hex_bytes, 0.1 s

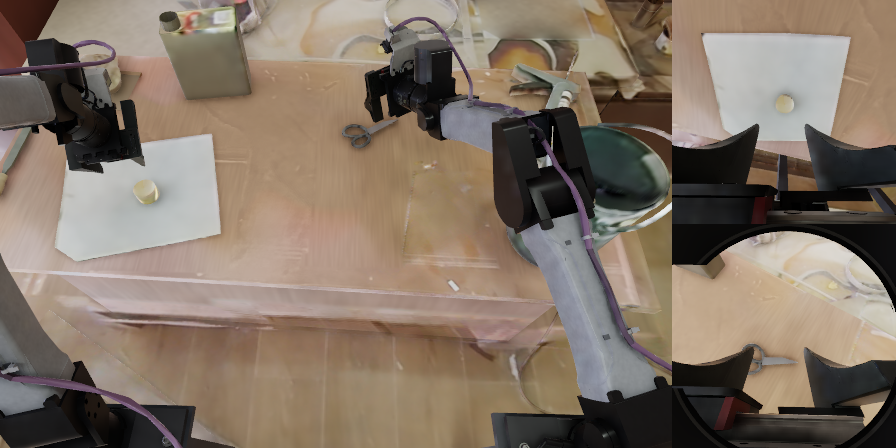R 95 669 696, -44 41 79, 87 0 49, 82. L -404 628 492, -10 88 47, 98 0 21, 72. Camera 759, -1 87 49, 100 1 0

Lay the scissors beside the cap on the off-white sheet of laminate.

80A80680480080080010E8008008008008008002AB
